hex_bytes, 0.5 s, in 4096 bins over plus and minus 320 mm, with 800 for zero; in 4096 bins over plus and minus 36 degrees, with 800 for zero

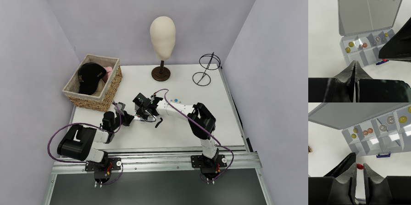R -94 874 447, -26 88 40, 73 45 -51, 12. L -142 905 451, 59 32 74, 80 -37 -47, 0. Camera 945, 0 85 53, 100 0 0

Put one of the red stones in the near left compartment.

7F280380781A81780AFFF800800800800800800FFF
